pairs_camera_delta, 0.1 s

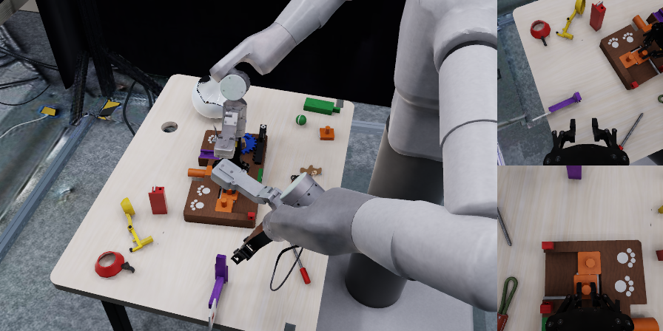R -46 54 1245, -7 95 31, -99 -10 9, 14. L -7 161 997, -42 40 82, 56 -60 57, 28. Camera 984, 0 -69 -72

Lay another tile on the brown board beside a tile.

R: position x=-2 y=+3 z=-3 rotation rx=-0.3 ry=+0.0 rz=-0.4 grip=-4 | L: position x=+0 y=+0 z=+0 rotation rx=+0.0 ry=+0.1 rz=+0.0
